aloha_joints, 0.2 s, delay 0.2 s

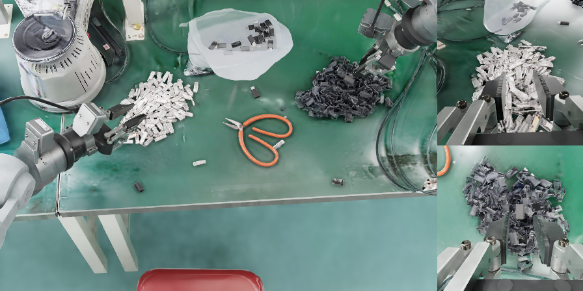R joints 36 66 -100 25 65 -20 -72, 727 -269 90, 19 32 -93, 87 -50 0, 27. L joints 11 -40 34 -76 -59 8 26, 681 155 45, 62 -67 -41, -73 -68 0, 28. Camera 86 31 1068, 45 -2 -89, -5 -100 0
[0.186, -0.690, 0.589, -1.322, -1.021, 0.146, 0.460, 0.28, 0.630, 1.146, -1.742, 0.429, 1.136, -0.349, -1.261, 0.27]

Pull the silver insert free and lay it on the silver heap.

[0.197, -0.602, 0.567, -1.404, -1.048, 0.163, 0.471, 0.28, 0.698, 1.118, -1.755, 0.464, 1.123, -0.366, -1.298, 0.28]
